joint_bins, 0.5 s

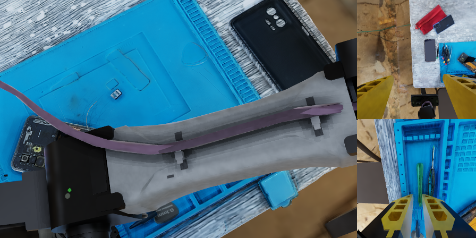R joints 70 144 125 -60 -8 -19, 161 105 21, -7 23 -97, 100 -1 -7, 17. L joints 13 78 98 -84 6 12, 275 443 307, 46 -1 -89, -2 -100 0, 94. Camera 56 30 667, 28 -16 -95, -50 -87 0

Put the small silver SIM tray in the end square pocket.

128 126 132 122 128 128 42 128 128 128 128 128 128 255
